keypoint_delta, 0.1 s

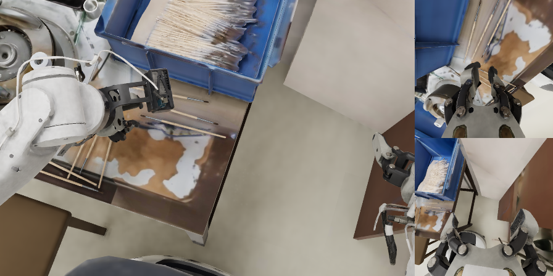R 301 713 167, 13 60 79, 99 2 -17, 120. L -142 912 264, 29 93 22, 21 16 -96, 17. Camera 996, 0 97 24, 100 0 0

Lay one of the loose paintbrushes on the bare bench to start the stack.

L542511510478506486489509479
